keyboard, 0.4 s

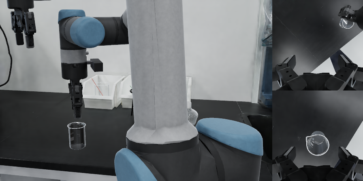R -182 295 886, 0 100 0, 26 0 -96, 85. L -343 96 946, 1 100 2, 62 1 -79, 85. Camera 411, 0 25 97, 100 0 0

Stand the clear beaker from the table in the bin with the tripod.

R> a1 f36 s2
